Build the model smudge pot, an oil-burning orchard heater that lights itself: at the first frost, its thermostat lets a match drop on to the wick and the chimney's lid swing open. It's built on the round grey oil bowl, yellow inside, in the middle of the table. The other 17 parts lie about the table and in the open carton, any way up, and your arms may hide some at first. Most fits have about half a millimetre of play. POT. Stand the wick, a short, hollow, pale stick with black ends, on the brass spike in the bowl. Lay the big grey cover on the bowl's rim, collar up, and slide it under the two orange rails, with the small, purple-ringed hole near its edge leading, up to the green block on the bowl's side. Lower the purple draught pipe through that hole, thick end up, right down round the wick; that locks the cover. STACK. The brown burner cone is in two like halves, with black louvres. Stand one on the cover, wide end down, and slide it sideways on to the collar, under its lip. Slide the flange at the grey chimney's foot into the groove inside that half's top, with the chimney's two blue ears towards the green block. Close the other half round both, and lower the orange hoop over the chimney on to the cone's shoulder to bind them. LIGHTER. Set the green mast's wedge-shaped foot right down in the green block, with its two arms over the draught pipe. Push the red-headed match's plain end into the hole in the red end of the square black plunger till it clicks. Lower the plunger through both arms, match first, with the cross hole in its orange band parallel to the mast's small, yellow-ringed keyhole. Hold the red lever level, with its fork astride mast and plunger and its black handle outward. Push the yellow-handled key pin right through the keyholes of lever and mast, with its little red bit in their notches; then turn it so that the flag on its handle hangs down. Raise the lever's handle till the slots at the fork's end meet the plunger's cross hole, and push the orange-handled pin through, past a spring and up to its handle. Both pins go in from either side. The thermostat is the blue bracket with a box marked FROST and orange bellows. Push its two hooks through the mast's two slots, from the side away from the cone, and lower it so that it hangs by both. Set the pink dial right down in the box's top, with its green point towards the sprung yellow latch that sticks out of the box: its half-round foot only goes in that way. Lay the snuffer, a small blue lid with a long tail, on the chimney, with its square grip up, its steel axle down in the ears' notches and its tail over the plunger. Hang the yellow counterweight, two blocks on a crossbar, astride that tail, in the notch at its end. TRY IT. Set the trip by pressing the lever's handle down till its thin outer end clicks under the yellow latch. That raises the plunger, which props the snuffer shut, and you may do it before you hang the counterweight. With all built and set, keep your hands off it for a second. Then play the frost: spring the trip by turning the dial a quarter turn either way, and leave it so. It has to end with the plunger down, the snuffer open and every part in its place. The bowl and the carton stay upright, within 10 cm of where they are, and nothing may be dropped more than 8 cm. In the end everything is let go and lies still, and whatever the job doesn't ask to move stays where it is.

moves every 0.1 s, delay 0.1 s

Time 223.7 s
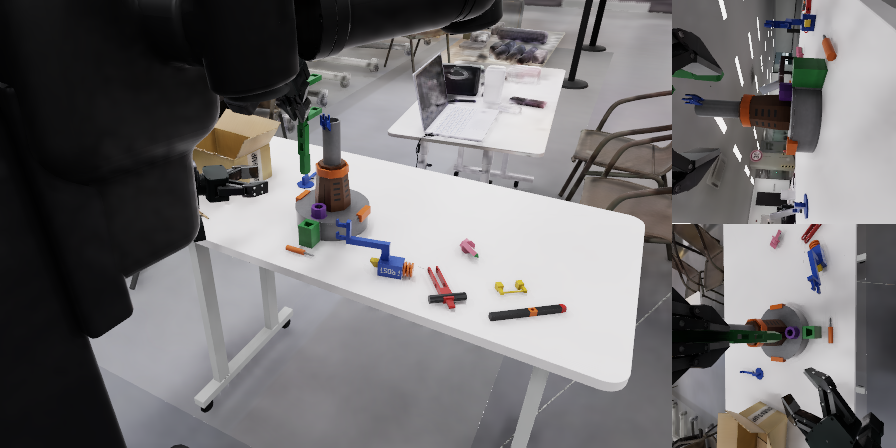C532 R483591484523587544413499548012e540523414 L464626497593508536464505593079e369561493

R501533498
R501541496
R502525497
R501521498
R501522500
